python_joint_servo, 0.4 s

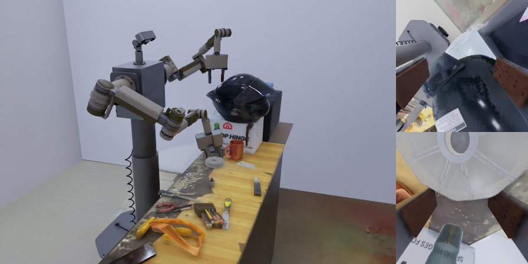R joints -29 98 -80 -123 -71 -25, 381 132 28, 9 30 -95, -91 -36 -20, 66. L joints -36 14 -110 68 -120 4, 289 470 406, -1 0 -100, 69 72 -1, 84. Camera 935 -1682 872, -32 88 -34, 94 34 0
right.servo_j([-0.498, 1.708, -1.390, -2.153, -1.237, -0.431])
right.gripper.move(0.066)
left.servo_j([-0.623, 0.239, -1.912, 1.179, -2.090, 0.074])
left.gripper.move(0.084)

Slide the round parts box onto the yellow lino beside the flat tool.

right.servo_j([-0.483, 1.638, -1.440, -2.129, -1.226, -0.459])
right.gripper.move(0.067)
